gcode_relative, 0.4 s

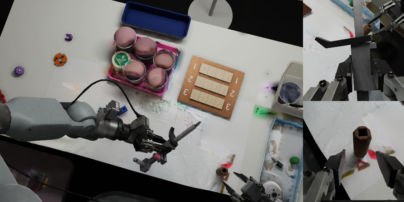R 230 -200 82, 38 59 -72, 84 -54 0, 47. L 272 26 136, -1 -89 -46, -77 -29 57, 24. Camera 142 42 1317, 22 6 -97, 26 -97 0

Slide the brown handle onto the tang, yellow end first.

T1 G91 G1 X5.9 Y9.1 Z-12.3 A0.0 B-0.4 C2.6 S47.8
T2 G91 G1 X0.1 Y0.6 Z-0.1 A0.0 B0.0 C0.0 S0.0
